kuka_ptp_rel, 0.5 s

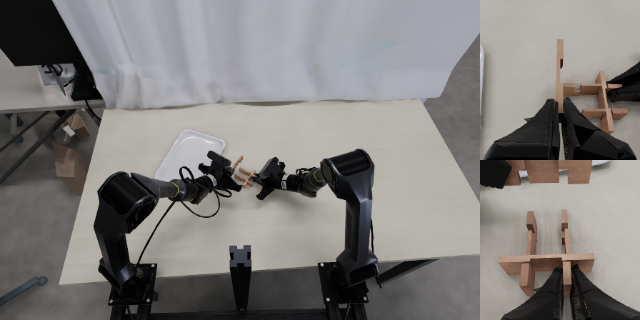R joints -2 121 -42 -48 -45 15, 354 -69 18, 45 69 -56, 83 -56 -2, 5. L joints -42 108 -44 -6 -23 -1, 352 24 71, 65 -46 -60, -56 -83 2, 5. Camera -164 -11 928, 55 0 -84, -1 -100 -1

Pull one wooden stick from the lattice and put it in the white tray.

R: GRIP(0.0)
L: PTP_REL {A1 -0.10, A2 -0.11, A3 0.03, A4 -0.20, A5 0.05, A6 0.14}
L: GRIP(0.0)
